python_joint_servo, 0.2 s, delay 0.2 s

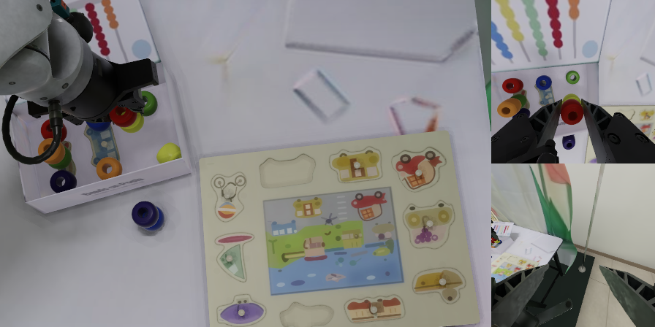R joints 11 34 -11 -120 66 33 31, 354 -396 328, 75 31 -58, 38 -92 0, 78. L joints -6 -42 43 -83 -156 36 32, 432 250 71, 4 -14 -99, 20 -97 14, 30. Camera 154 6 858, 27 13 -95, 4 -99 -12
right.servo_j([0.190, 0.587, -0.198, -2.092, 1.159, 0.568, 0.545])
right.gripper.move(0.078)
left.servo_j([-0.108, -0.737, 0.751, -1.451, -2.722, 0.631, 0.563])
left.gripper.move(0.030)

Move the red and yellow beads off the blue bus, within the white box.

left.servo_j([-0.101, -0.763, 0.744, -1.442, -2.742, 0.617, 0.575])
left.gripper.move(0.022)
